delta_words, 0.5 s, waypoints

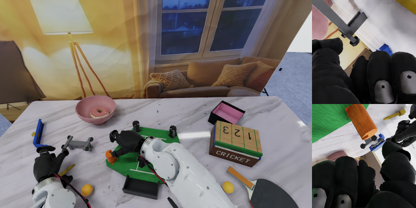R -171 513 287, -76 62 -19, 25 0 -97, 42, tips -63 -105 192, -52 -158 205, -50 -116 104, -25 -109 113, -14 -106 107. L -418 550 294, 10 25 96, -99 1 10, 36, tips -25 114 210, -11 150 211, -23 116 122, -2 110 119, 11 106 111. Camera 619, -1 69 72, 100 2 0

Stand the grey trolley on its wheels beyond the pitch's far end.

R right 0 tipaway 0 open 4t501499500i500500500 L right 4 down 17 away 28 tipleft 1 close 1t500500500
